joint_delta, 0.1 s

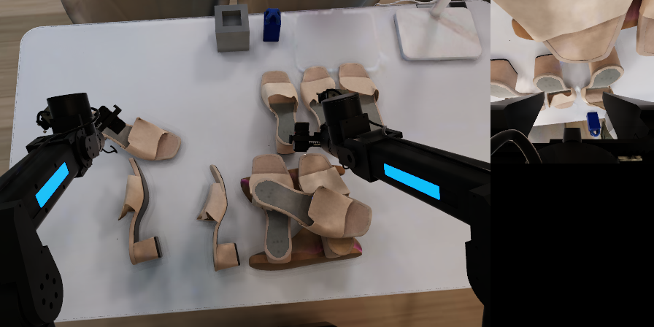R joints 12 135 82 -5 7 18, 515 -157 111, 51 1 -86, 12 99 8, 75. L joints 6 145 98 -11 -7 -37, 565 337 113, 49 20 -85, -64 74 -19, 66. Camera 233 45 804, 32 -4 -95, -11 -99 0

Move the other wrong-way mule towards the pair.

R448394364539467429501 L469622676428432341516
